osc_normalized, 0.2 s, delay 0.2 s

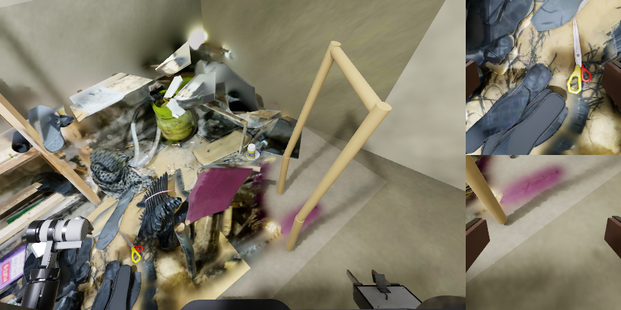R 319 -411 364, 74 -1 -68, -1 -100 0, 74. L 446 576 345, 27 26 -93, 68 -73 0, 74. Base. Camera 137 -1 1160, 66 0 -75, -1 -100 -1

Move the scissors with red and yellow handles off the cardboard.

[0.000, 0.000, 0.000, 0.000, 0.000, 0.000, -1.00, 0.000, 0.000, 0.000, 0.000, 0.000, 0.000, -1.00, 0.061, 0.018, -0.030]
